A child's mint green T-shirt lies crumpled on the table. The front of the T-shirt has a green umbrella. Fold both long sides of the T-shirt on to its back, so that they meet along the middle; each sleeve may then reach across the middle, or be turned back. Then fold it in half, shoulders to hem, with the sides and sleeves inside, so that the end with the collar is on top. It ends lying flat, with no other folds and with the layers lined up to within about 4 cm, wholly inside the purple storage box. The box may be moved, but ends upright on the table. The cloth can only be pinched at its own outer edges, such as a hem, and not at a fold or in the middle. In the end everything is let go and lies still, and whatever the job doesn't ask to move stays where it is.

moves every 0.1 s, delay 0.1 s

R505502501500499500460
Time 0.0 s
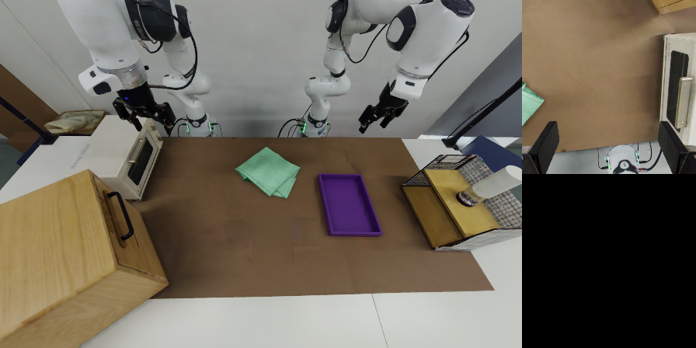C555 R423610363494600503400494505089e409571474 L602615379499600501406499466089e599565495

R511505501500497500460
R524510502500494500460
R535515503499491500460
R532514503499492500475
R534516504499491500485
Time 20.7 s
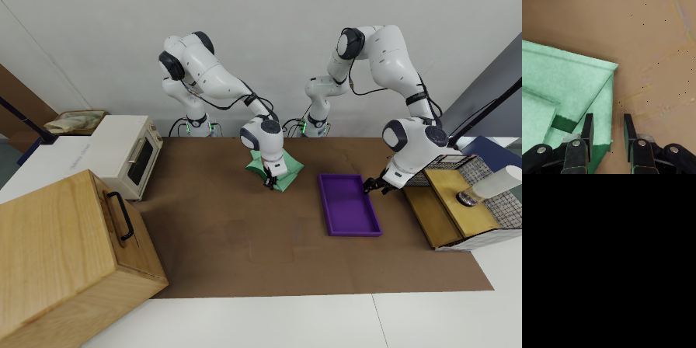C555 R523699371511599491458496409030e433590450 L631683352498600501400498497080e608577463

R496506497497500500500 L507514493499503499500
R497506497497500500500 L506512494
R497506497497500500500 L506510495
R497506497497500500500 L506508496
R497507497497500500500 L506508496
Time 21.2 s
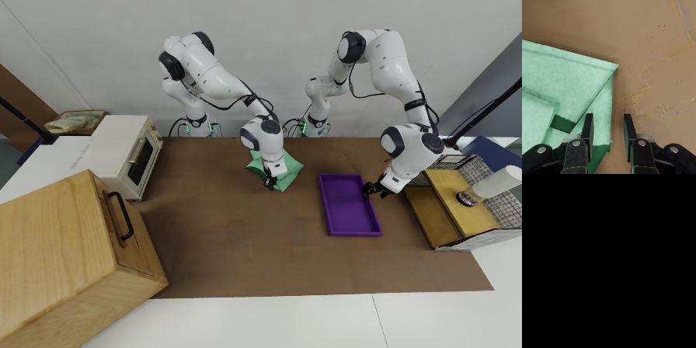C555 R523700371511599491458496409030e433590450 L631687352498600501400498498080e609579460

R497507497497500500500 L506509497
R497507498497500500500 L505508497
R497507501 L505506498
R497507503 L505503498
R497507505 L505501499
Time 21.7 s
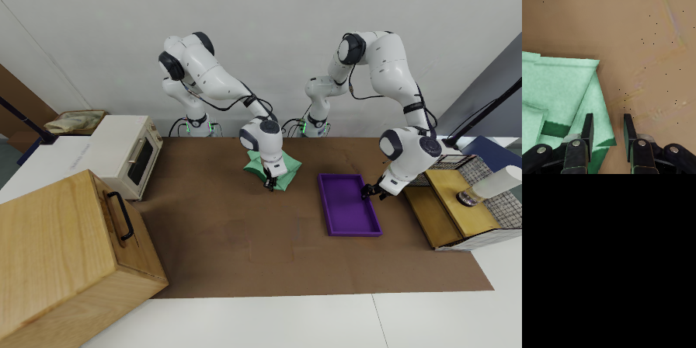C555 R523700369512599488459494409030e433590450 L631689351498600501400498498080e609580460

R497508505 L505500499
R496508505 L505500499
R496508506 L504500499
R496508506 L503501500
R496508506 L502501501
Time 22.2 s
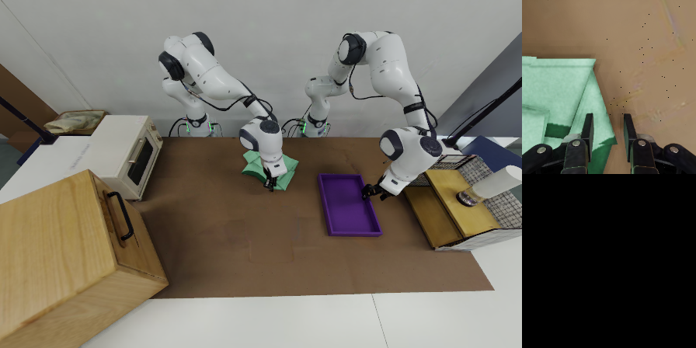C555 R523700369512599488459494409030e433590450 L632689351499600500400499499080e609580459

R496508506
R496508506
R496508506
R496508506
R496508506
R496508506
R496508506
R496508506500501502470 L500503500500500500469
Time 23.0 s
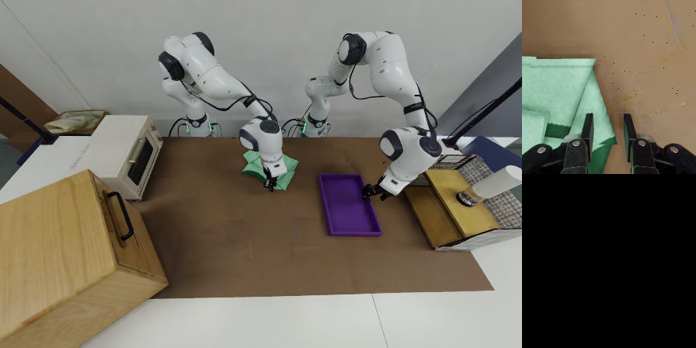C555 R523700369512599488459494409029e433590450 L632690351499600500400499499080e609580459

R496508506500501502470 L500507500500500500469
R496508506500501502472 L500511500500500500470
R495508505501501502482 L500514500500500500486
R494508504501501502488 L500514499
R494508504500501501488 L499512499
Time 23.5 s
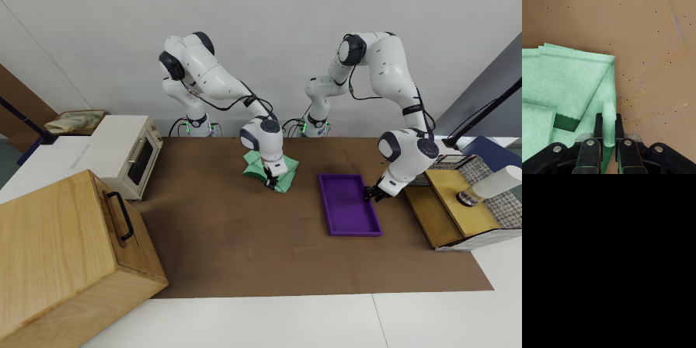C555 R524700370512599488459494409012e433590450 L632693351499600500400499499049e609580459

R495507503500501501488 L499509499
R495507503 L499508499
R494507504 L499508499
R494507504 L499508499
R494507504 L499506499
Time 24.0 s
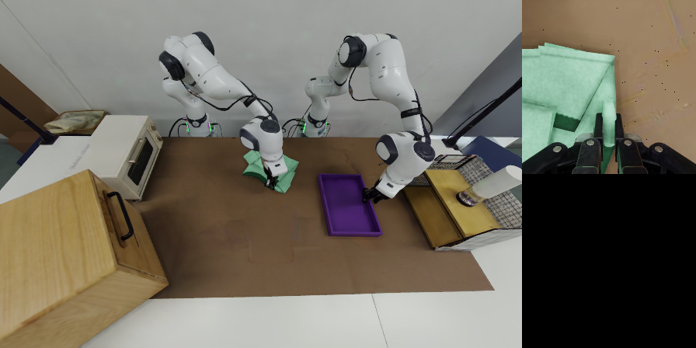C555 R524700370512599488460494409012e433590450 L633696351499600500400499499049e609581458

R494507504 L499504498
R494507504 L499502498
R494507504 L499501498
R494507504
R494507504
R494507504
R494507504
R494507504
R494507504
R494507504
R494507504
R494507504
R495505504501501502490 L499499499500500500460
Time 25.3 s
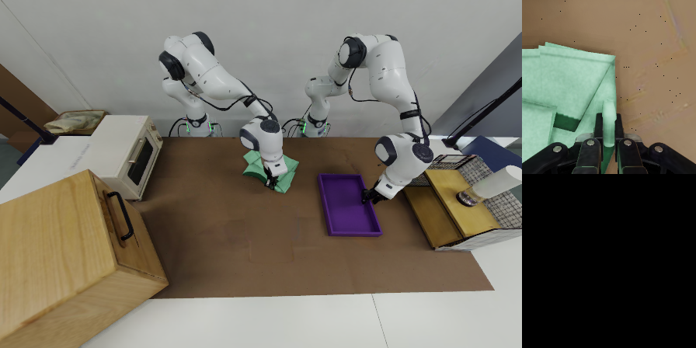C555 R524700370512598488460494409012e433590450 L633697351499600500400499499049e610582457

R495503504501501502490 L499500499500499500460
R496496506502502504490 L500500500500499500460
R498490507503502505490 L500500500500499500468
R498479509503502506490 L500500500500499500484
R499469510504502507490 L500500501500499500491
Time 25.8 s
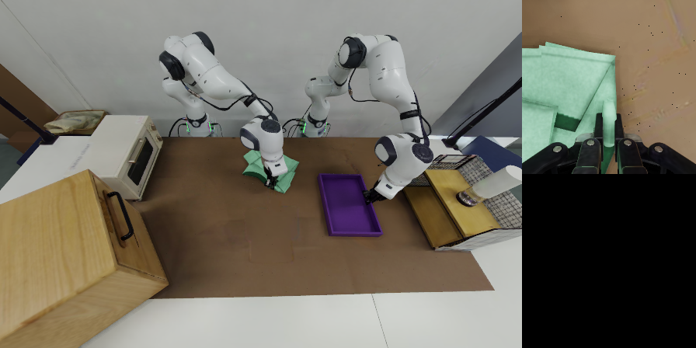C555 R523699371510599489459494409012e433589451 L632697351499600500400499500009e609582457

R498456511503502506490 L500500501500499500491
R496445511502502506490 L500500501500499500491
R496450511502502504490
R492448514501501503490
R489448517
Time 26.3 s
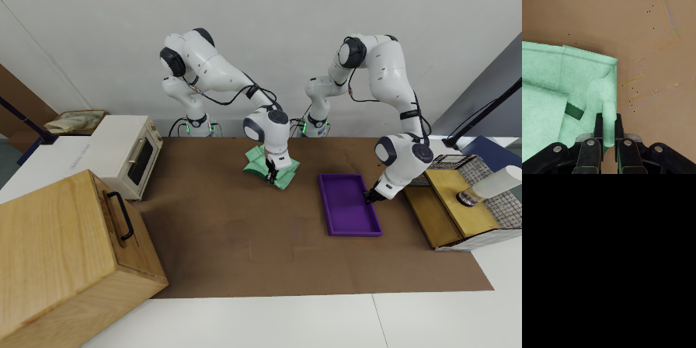C555 R522688373503600491459493409012e433587455 L632697351499600500400499500009e609582457

R488451518
R483449520
R478449523501500499490
R474449525
R470448527500498499490
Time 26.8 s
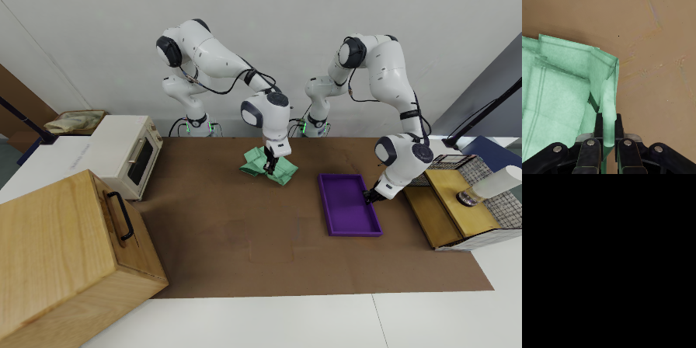C555 R518673376503599490457492410012e429581462 L632697351499600500400499499009e609582457

R468448529499497499490
R468449530499497498490
R474461526
R473462526499497498490
R472462527499496498490
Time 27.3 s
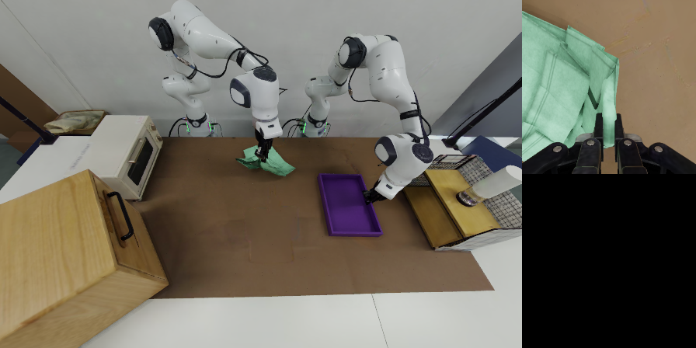C555 R510659381506599488458491410012e423573474 L632697351499600500400499499009e609582457

R470458528499495497490
R476465524499496498490
R474463526499496498490 L500499501
R472462527499495497490 L500497501
R469459528499494496490 L500496501
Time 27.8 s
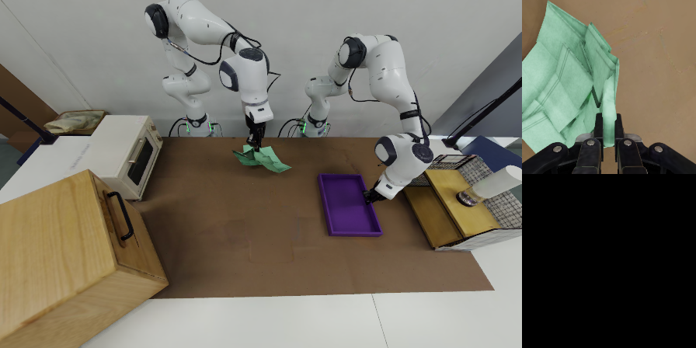C555 R502648386509599486462491408012e418569486 L632697351499600500400499499009e609582457

R474466524499495497490 L500496501
R473465526499494496490 L500493501
R472465528499492495490 L499490501
R469462529499491494490 L499487501
R475469525499493496490 L499487501
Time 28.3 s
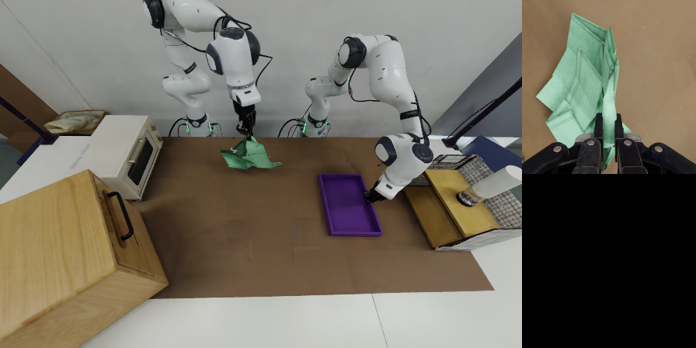C555 R493637391516598485468491406012e414567499 L632697351499600500400499499009e609582457

R475467527499493495490 L495484502
R476467529499491494490 L491481504
R473463531498490493490 L488477505
R479470527499492495490 L489478506
R479468529498492494490 L484477509
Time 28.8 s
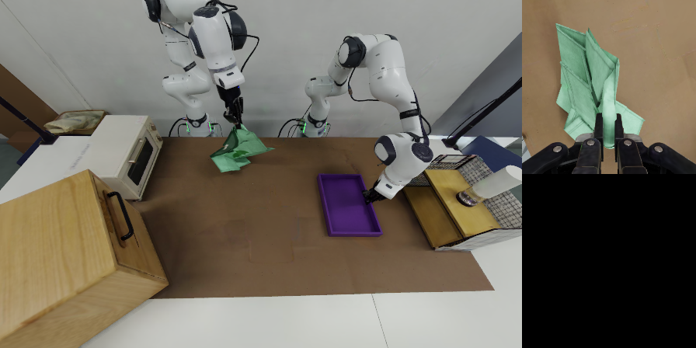C555 R482625397522596484474490404012e408567511 L630696351500600499400500498009e608581458

R480467530498491494490 L480477512
R477463531499489493490 L475476514
R483470527499491494490 L480477512
R483469528499491493490 L476477514501500500491
R482468529499490493490 L472478516
